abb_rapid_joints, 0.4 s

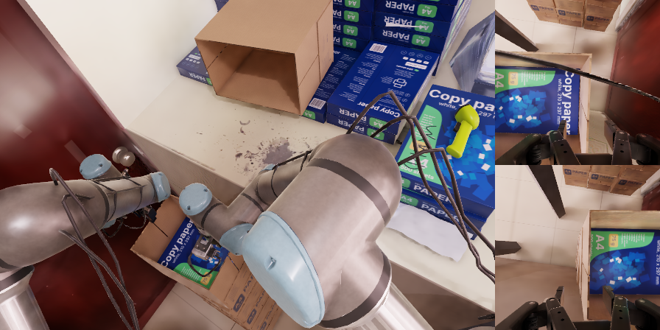R joints 127 -46 97 -142 -90 74, 437 185 -99, 1 0 -100, 61 80 1, 58. L joints 91 -47 99 -143 -90 39, 628 452 -101, 1 0 -100, 60 80 0, 57. Camera 3 -3 846, 60 6 -80, -19 -96 -22
T_ROB_R: MoveAbsJ [126.8,-45.7,97.0,-141.6,-90.4,74.0], vmax, fine, tool0;
T_ROB_R: g_MoveTo 57.5;
T_ROB_L: MoveAbsJ [91.2,-46.7,99.1,-142.8,-90.4,38.5], vmax, fine, tool0;
T_ROB_L: g_MoveTo 56.6;

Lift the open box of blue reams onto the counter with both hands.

T_ROB_R: MoveAbsJ [127.3,-44.2,95.2,-140.7,-90.3,74.9], vmax, fine, tool0;
T_ROB_R: g_MoveTo 57.2;
T_ROB_L: MoveAbsJ [91.1,-45.6,98.4,-143.1,-90.0,38.8], vmax, fine, tool0;
